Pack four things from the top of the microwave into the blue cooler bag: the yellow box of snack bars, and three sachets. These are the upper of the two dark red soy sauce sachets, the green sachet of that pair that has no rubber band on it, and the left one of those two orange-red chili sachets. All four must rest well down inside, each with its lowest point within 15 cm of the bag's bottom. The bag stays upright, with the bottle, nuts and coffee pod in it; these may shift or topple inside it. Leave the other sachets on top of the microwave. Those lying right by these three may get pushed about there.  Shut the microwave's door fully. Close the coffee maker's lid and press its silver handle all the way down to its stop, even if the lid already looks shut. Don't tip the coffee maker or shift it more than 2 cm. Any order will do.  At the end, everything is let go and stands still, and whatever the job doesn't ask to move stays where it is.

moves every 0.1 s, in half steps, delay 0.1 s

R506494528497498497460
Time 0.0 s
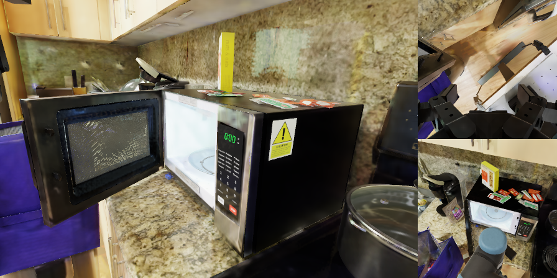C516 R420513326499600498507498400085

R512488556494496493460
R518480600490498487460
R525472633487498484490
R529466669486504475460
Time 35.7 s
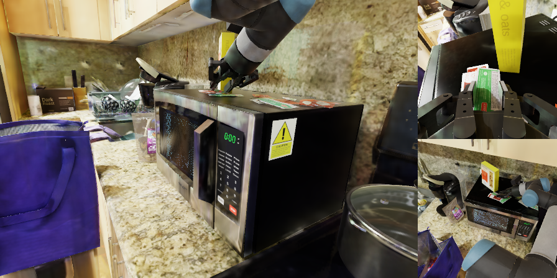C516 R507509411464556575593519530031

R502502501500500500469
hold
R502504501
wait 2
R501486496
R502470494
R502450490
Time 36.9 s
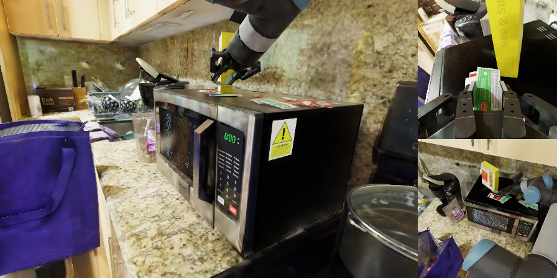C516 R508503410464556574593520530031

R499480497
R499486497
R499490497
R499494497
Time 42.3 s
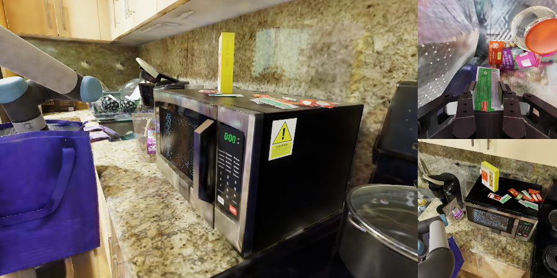C516 R371586430507595529415521452030

R494638504
R495596502
R494562500
R494536500
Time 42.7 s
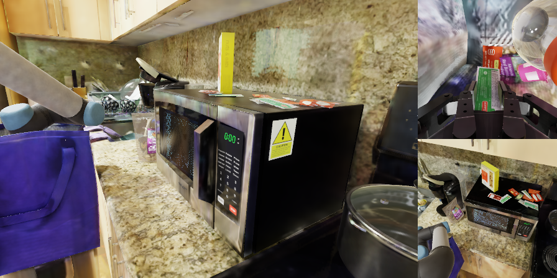C516 R371603431507595529415521452030

R494520500
R496512499
R496508499
R496506499
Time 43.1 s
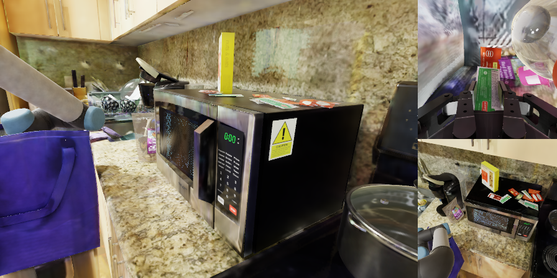C516 R370606431507595529415521452030

R498504499
hold
hold
hold
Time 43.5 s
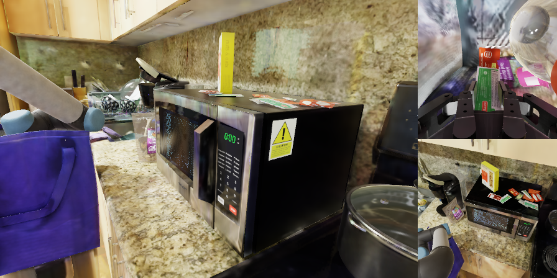C516 R370606431507596529415521452030

hold
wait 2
R501498503501500498514
R501498503501500498514
R499498502500500500514
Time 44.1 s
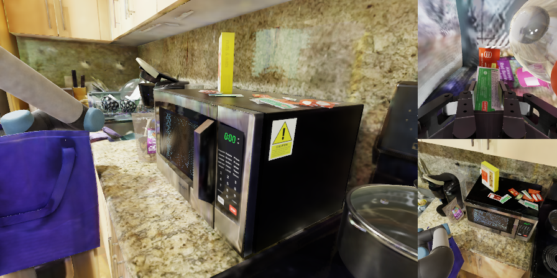C516 R370606431507596529415521452030

R499498502500500500514
R499498502500500500513
hold
hold
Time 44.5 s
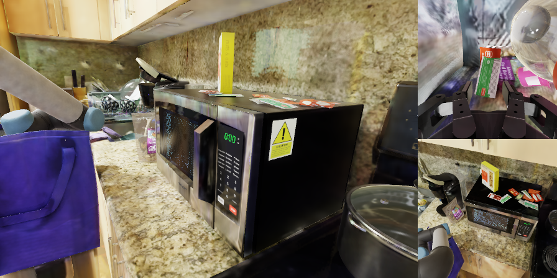C516 R370606431508595529415521452044

hold
hold
hold
hold
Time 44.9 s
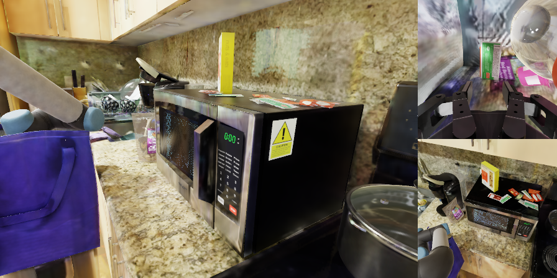C516 R370606431508596529415521452044

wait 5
R501466496
R502432494
R501380492
R504338491
R504302489
R507278488
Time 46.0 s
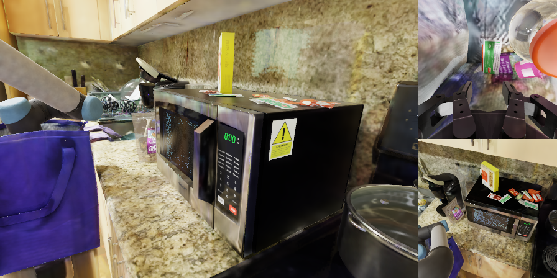C516 R370592430507596528415521451044

R507262488
R508254486
R508248486
R508246486
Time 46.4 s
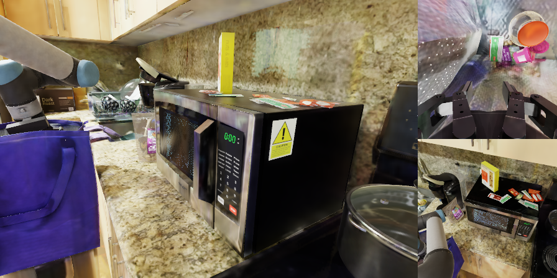C516 R370564428507596528415521451044

R507246488506500502500
R506244490510498502500
R525254486533496509500
R546262482555494513500
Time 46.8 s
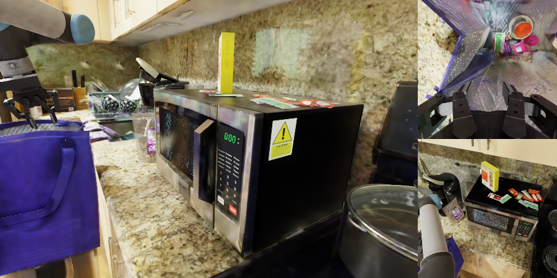C516 R371535427506595530415521451044

R575294474582490511500
R598324466600486508500
R615352460612480495500
R624372453617478482500
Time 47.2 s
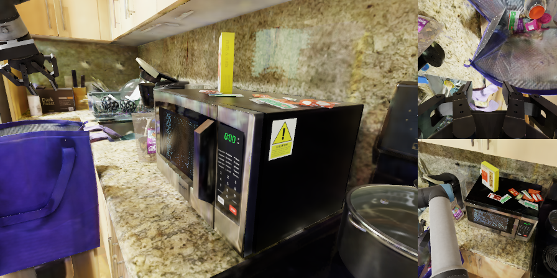C516 R380511425500579561416532457044

R632390449615474464500
R638402445612474452500
R648416443603472436500
R655426441597472425500
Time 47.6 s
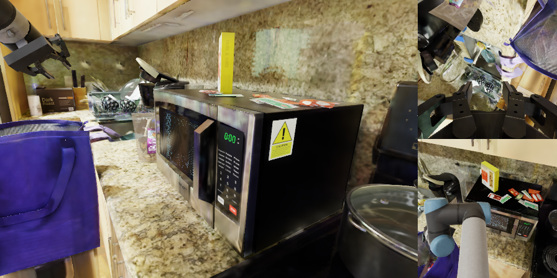C516 R394500421500547588424557469044

R664438441585472411500
R669450438578472402500
R677464439564472394500
R684474438555472389500
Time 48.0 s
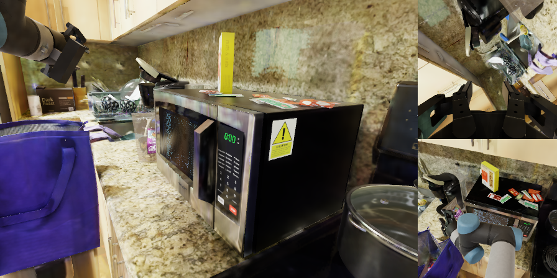C516 R417491414497507600456590493044

R689486438542470383500
R694494440535470380500
R694502440523468378500
R695504442517468377500
